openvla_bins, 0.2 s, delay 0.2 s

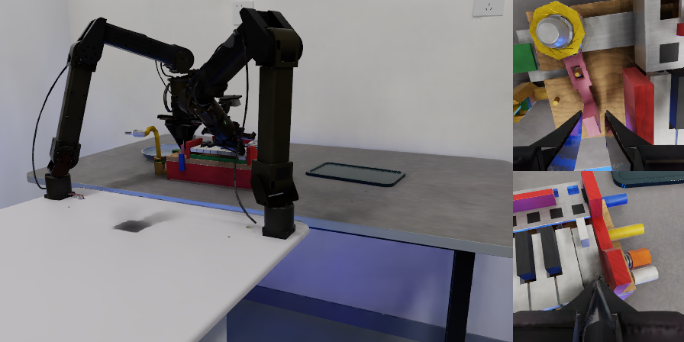R -40 -51 1218, 47 54 70, 76 15 -63, 0. L -210 -74 1335, 1 97 26, 85 13 -52, 19. Camera 371, -1 -97 -26

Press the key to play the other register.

128 122 126 128 128 128 0 128 128 128 128 128 128 54
